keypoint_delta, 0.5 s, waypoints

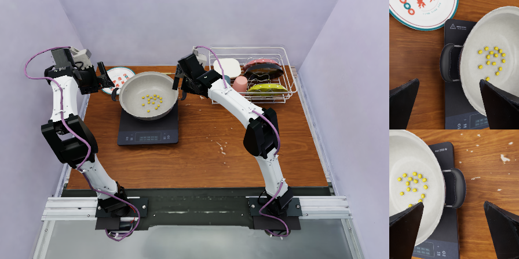R -31 750 639, -22 66 71, 95 31 0, 84. L -382 740 632, 21 70 68, 94 -33 4, 83. Camera 937, 1 87 50, 100 -1 0

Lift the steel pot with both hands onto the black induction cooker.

R502490498500495501490496504 L501497499500499500509498504
